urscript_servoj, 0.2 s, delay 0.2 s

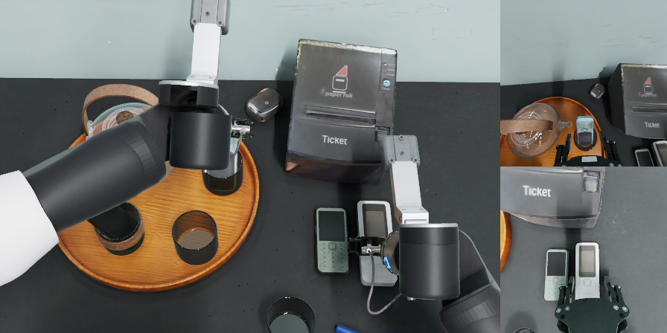R joints 22 21 -29 -94 81 59 -64, 498 -157 33, 47 0 -88, 1 -100 0, 59. L joints -74 24 83 -76 -120 29 60, 613 83 145, 57 -2 -82, -3 -100 1, 57. Camera 96 16 848, 54 2 -84, 4 -100 0
servoj([0.3779, 0.3631, -0.5064, -1.6423, 1.4213, 1.0304, -1.1208]) # right
rq_move(43) # right
servoj([-1.2981, 0.4115, 1.4561, -1.3181, -2.0990, 0.5008, 1.0418]) # left
rq_move(50) # left

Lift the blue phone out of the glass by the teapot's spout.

servoj([0.4201, 0.4285, -0.5625, -1.6915, 1.5746, 0.9845, -1.2138]) # right
servoj([-1.2987, 0.4126, 1.4578, -1.3189, -2.1036, 0.4991, 1.0408]) # left
